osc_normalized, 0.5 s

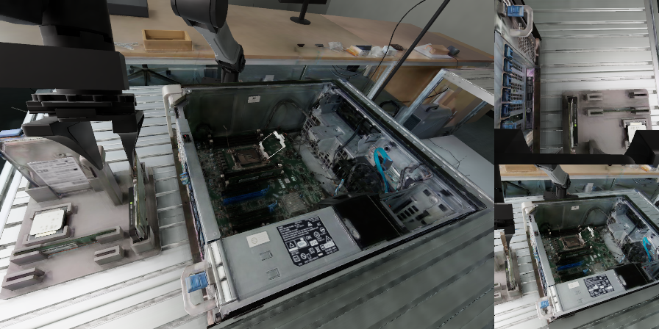R 509 -142 170, 48 11 -87, 31 -95 5, 36. Camera 705 8 410, -66 11 -74, -1 99 16

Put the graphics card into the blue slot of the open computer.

[0.001, -0.001, 0.001, 0.011, -0.001, -0.001, 0.00]
